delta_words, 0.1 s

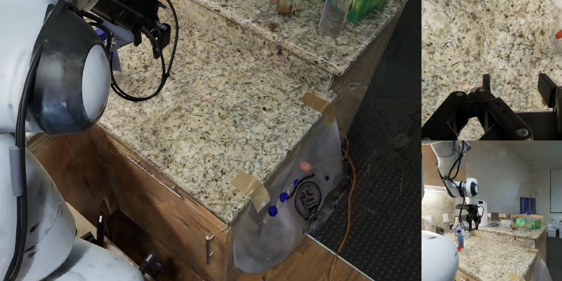R -148 668 744, -1 100 3, -78 -3 62, 60. Camera 882, 0 81 58, 100 0 0

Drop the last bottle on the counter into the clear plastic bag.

R left 66 up 2 away 52 tipnear 2 cw 1 tipright 1 open 1
